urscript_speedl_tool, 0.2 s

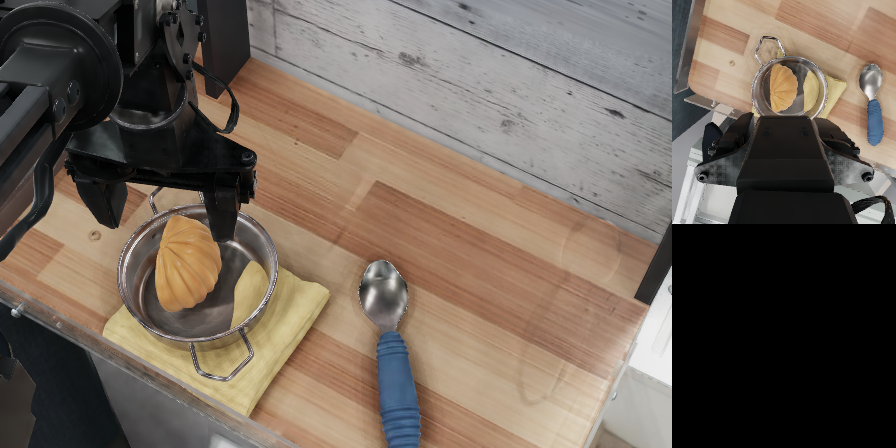R -91 489 318, -2 100 -1, 99 2 -13, 55. Camera 609, 0 85 53, 100 0 0

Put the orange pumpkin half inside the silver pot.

speedl(in_tool([-0.002, 0.000, 0.002, 0.00, 0.00, 0.00]), a=5)
rq_move(2)
